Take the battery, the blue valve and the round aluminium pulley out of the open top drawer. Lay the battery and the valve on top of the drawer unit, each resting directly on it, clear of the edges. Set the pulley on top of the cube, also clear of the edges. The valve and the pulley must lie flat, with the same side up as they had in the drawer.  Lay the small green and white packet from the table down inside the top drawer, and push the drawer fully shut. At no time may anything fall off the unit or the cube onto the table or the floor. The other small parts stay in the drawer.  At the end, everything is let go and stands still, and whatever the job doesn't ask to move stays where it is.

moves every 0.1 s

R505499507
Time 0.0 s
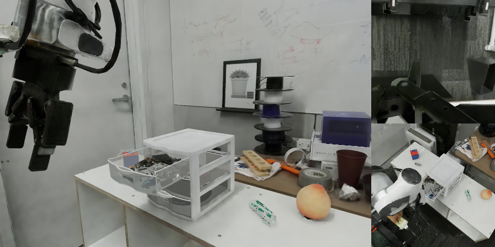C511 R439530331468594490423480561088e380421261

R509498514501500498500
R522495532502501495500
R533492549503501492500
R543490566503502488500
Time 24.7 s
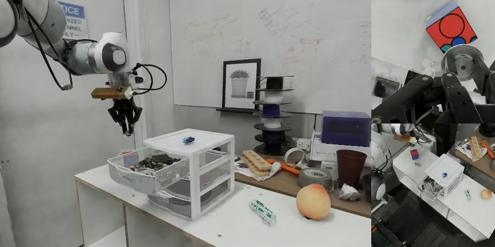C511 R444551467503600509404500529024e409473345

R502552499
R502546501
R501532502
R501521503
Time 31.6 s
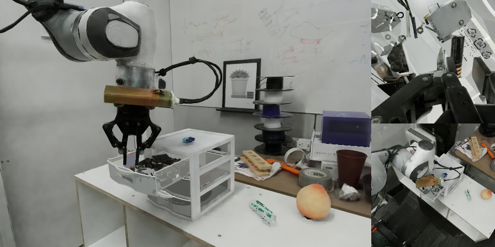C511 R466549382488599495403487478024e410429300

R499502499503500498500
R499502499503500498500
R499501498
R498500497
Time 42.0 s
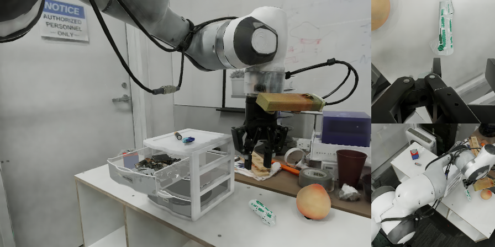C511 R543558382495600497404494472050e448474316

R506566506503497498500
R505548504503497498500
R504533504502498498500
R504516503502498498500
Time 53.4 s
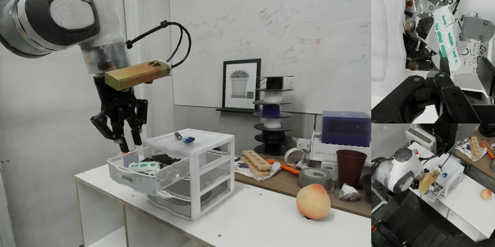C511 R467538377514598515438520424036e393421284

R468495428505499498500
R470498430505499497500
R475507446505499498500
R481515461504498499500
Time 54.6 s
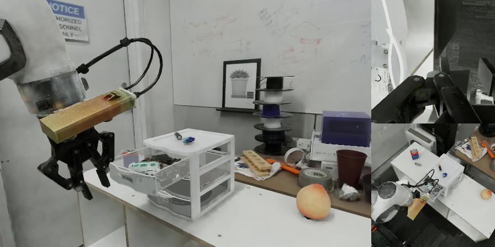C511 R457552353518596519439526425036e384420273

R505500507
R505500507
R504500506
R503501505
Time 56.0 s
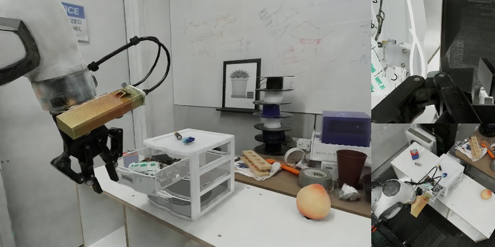C511 R461551358517596522440528425036e387420277

R527501535
R529502537
R531502539497501501500
R532502538497501501500
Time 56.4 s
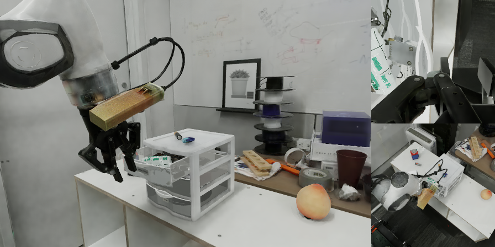C511 R468550369517596523441529425036e395421284

R530502535497502501500
R529502532497502501500
R523503523497502501500
R518503516497502501500
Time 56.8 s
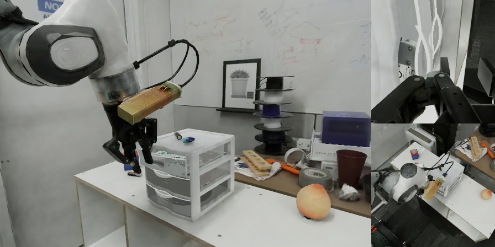C511 R475550378517596523440529425036e402423290

R513503510497502501500
R511502507497502501500
R508501503497501501500
R506500500496501500500
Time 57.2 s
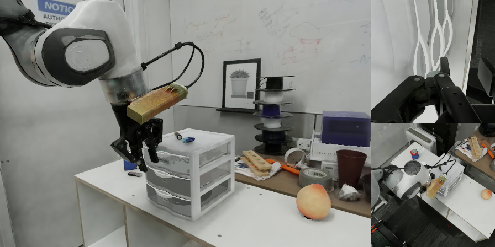C511 R478551381516596523440528425036e405425292

R505500498497501500500
R505500499497502500500
R505500499497502500500
R505500499497502500500
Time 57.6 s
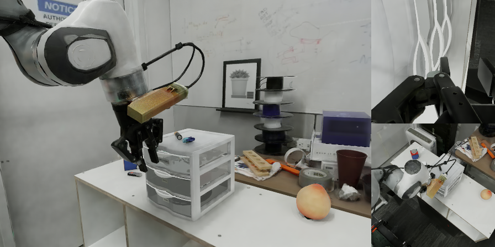C511 R478551381516596521440527425036e405425293

R504500499
R504500499
R503499500
hold
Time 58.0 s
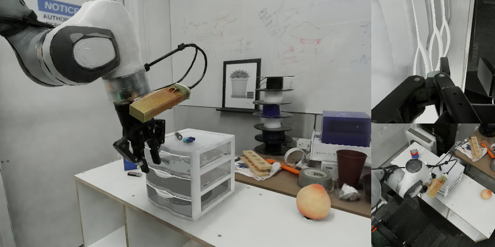C511 R479551380516597519439525425036e406425293

R499498502
R499498502
R498498502
R498498502
R498498502
R499498501
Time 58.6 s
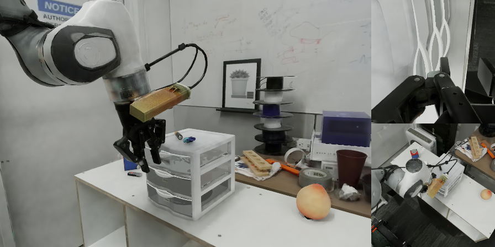C511 R479551380516597519439525425036e405425293

R499498501
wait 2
R495498495
R491498489
R482495477
R473492464
R467480456
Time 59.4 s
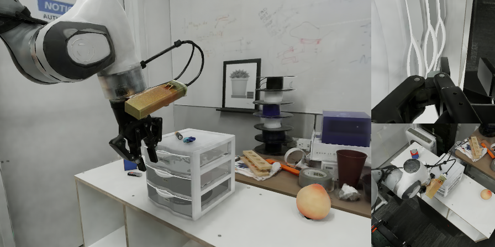C511 R477549378517597519439526425036e402424290

R465469453
R467461457501499501540
R469458460500499501540
R473467466500499502540
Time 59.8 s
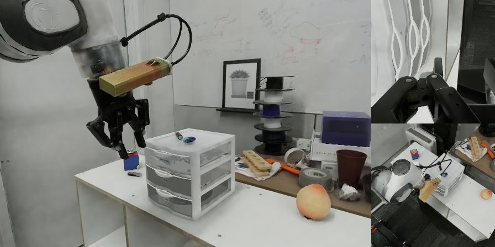C511 R471537370519596520439527426051e391420280

R477477472500499502540
R481492479500499503532
R485502484500498503523
R487508487500498503515
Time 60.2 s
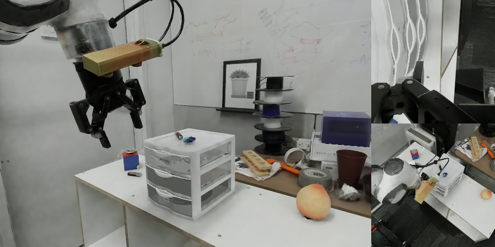C511 R468531367520596520439528426085e384420274

R488509489499498504506
R489508490500499504500
R490507491500499503500
R491506492
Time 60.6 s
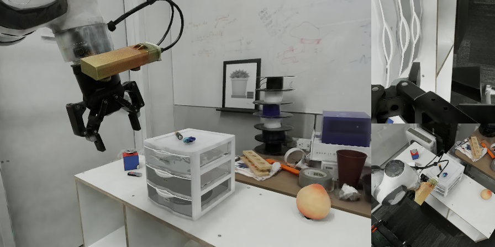C511 R467533365517596520439526425088e384420273

R494503494
R496500497
R499499499
hold
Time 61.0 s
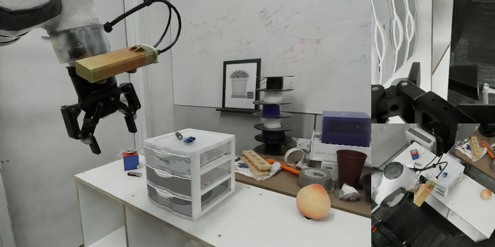C511 R465533364517597520439526425088e383420272

hold
hold
hold
hold
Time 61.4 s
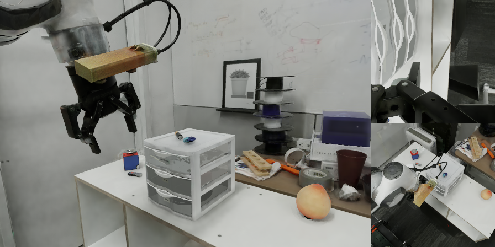C511 R465533364517596520439526425088e382420272

hold
hold
hold
hold
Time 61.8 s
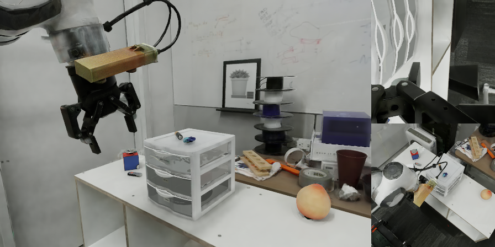C511 R465533364517596520439526425088e382420272

hold
hold
hold
hold
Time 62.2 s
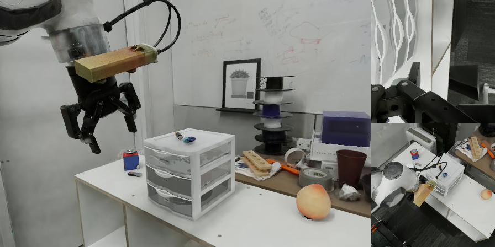C511 R465533364517596520439526425088e382420272

done
